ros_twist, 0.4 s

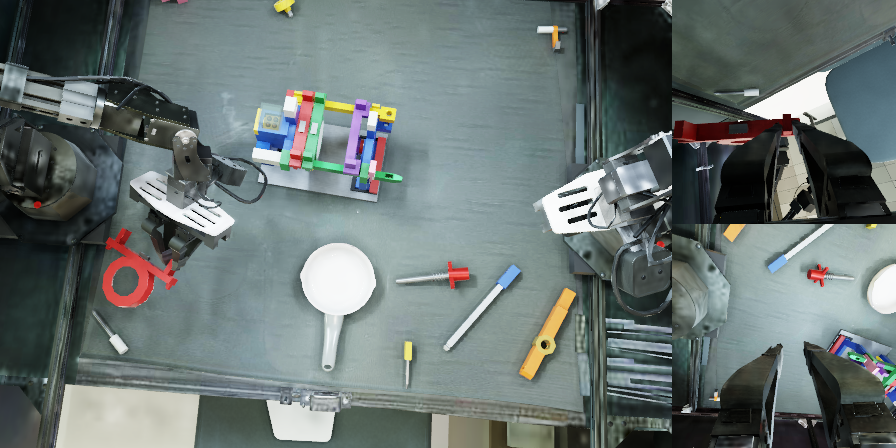R -65 -285 265, -4 12 -99, -34 93 13, 18. L -136 231 150, -61 16 -77, -47 -86 20, 8. Camera -272 -11 1031, 23 1 -97, 7 -100 0

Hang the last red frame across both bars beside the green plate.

right_twist: {linear: {x: 0.001, y: 0.000, z: -0.001}, angular: {x: 0.00, y: 0.00, z: 0.00}}
right_gripper: {position: 0.018}
left_twist: {linear: {x: 0.125, y: -0.191, z: 0.136}, angular: {x: -1.22, y: -0.50, z: -0.60}}
left_gripper: {position: 0.000}
